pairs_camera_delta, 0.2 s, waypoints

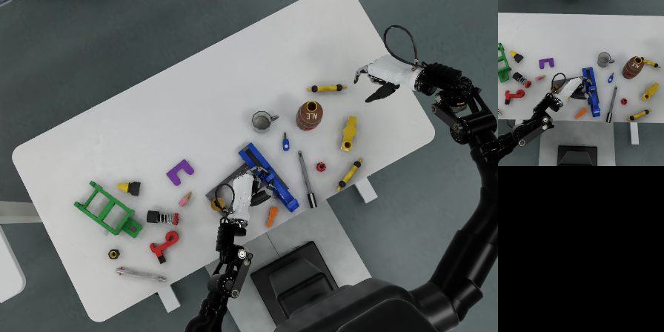R 303 -201 1220, -70 49 52, -47 -86 19, 51, tips -68 123 183, -64 187 195, -65 125 143, -84 131 131, -103 137 120. L 65 32 1336, 87 -44 23, -48 -87 12, 11, tips 38 119 194, 42 164 208, 45 124 155, 66 127 146, 87 134 139. Camera 1395, 0 -11 -99

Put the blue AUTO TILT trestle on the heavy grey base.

R: position x=+0 y=+0 z=+0 rotation rx=+0.0 ry=+0.0 rz=+0.0 grip=-2 thumb thumb_x=+0 thumb_y=+0 thumb_z=+0 | L: position x=-1 y=-1 z=+4 rotation rx=-0.2 ry=-0.1 rz=-0.1 grip=-11 thumb thumb_x=+0 thumb_y=+0 thumb_z=+0
